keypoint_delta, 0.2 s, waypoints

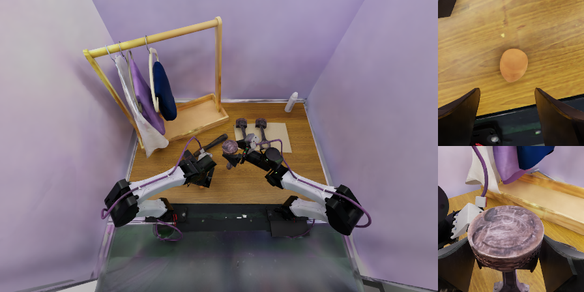R 44 726 390, -87 -8 48, 48 2 88, 71. L -96 898 296, 9 93 35, 96 1 -28, 69. Camera 976, 0 87 49, 100 0 0

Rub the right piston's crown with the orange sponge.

R503499500519500535480498465 L501504500506500499497501501
